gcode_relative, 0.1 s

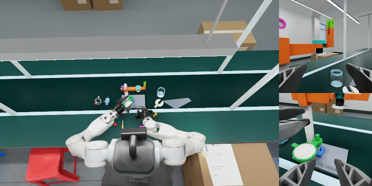R 412 -36 162, 85 31 -43, 35 -94 1, 35. L 478 43 208, 63 -76 15, -77 -64 0, 69. Camera -152 -30 1395, 50 0 -86, -2 -100 -1

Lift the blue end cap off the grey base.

T1 G91 G1 X-11.8 Y-1.3 Z-23.3 A0.2 B0.7 C2.1 S34.4
T2 G91 G1 X0.0 Y0.0 Z0.0 A0.0 B0.0 C0.0 S69.3
